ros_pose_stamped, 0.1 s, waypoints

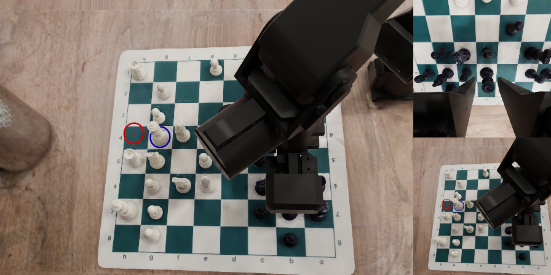R 162 117 46, 0 2 -100, -3 -100 -2, 33. Camera 204 282 575, 12 -34 -93, -99 -1 -13
pose: {position: {x: 0.1623, y: 0.1171, z: 0.0462}, orientation: {x: -1.000, y: 0.015, z: -0.002, w: 0.010}}
gripper: {position: 0.0329}

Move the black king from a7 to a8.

pose: {position: {x: 0.1611, y: 0.1163, z: 0.0594}, orientation: {x: -1.000, y: 0.021, z: -0.002, w: 0.006}}
gripper: {position: 0.0333}
